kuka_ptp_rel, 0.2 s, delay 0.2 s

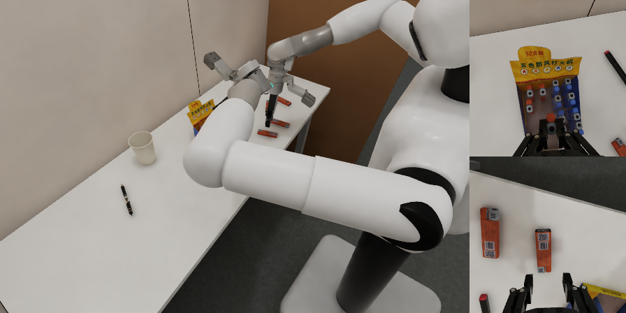R joints 107 29 -121 -77 -33 -57 37, 475 -163 79, 5 4 -100, -36 93 2, 39. L joints -96 21 99 -86 -135 14 60, 582 7 182, 64 -11 -76, -11 -99 5, 12. Camera 64 535 750, 44 -51 -74, -77 -64 -1

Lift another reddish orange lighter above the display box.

R: PTP_REL {A1 0.53, A2 -1.43, A3 -2.03, A4 1.19, A5 0.54, A6 -0.06, A7 -1.43}
R: GRIP(39.9)
L: PTP_REL {A1 0.26, A2 -1.03, A3 0.40, A4 0.86, A5 0.35, A6 -1.15, A7 1.22}
L: GRIP(0.0)
